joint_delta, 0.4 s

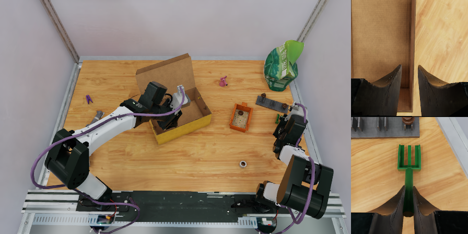R joints -23 73 21 22 0 1, 310 -434 55, 79 -34 -51, -39 -92 -1, 13. L joints -37 90 65 -26 21 20, 287 31 133, 27 -65 -71, -90 -42 5, 23. Camera -162 10 956, 50 2 -87, 1 -100 -1

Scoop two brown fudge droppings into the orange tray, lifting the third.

R494501500518480491487 L500500500500500500501
